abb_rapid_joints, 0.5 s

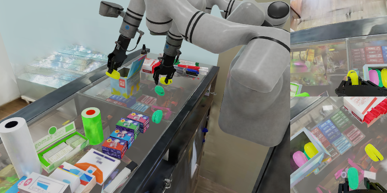R joints 92 86 -125 -89 -101 -105 306, 342 -52 61, 26 -9 -96, -61 -79 -9, 41. L joints -106 -88 119 43 117 105 -223, 479 93 135, 34 21 -92, -1 -97 -23, 20. Camera 9 683 463, 42 -75 -51, -87 -49 0
T_ROB_R: MoveAbsJ [92.4,86.1,-124.9,-89.3,-101.1,-105.3,306.0], vmax, fine, tool0;
T_ROB_R: g_MoveTo 41.5;
T_ROB_L: MoveAbsJ [-105.7,-88.5,119.2,43.5,116.6,105.0,-223.5], vmax, fine, tool0;
T_ROB_L: g_MoveTo 20.1;

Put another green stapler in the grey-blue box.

T_ROB_R: MoveAbsJ [88.2,88.7,-128.8,-88.9,-105.9,-100.7,304.4], vmax, fine, tool0;
T_ROB_R: g_MoveTo 39.3;
T_ROB_L: MoveAbsJ [-100.7,-86.8,110.6,41.7,110.4,97.9,-223.1], vmax, fine, tool0;
T_ROB_L: g_MoveTo 13.2;
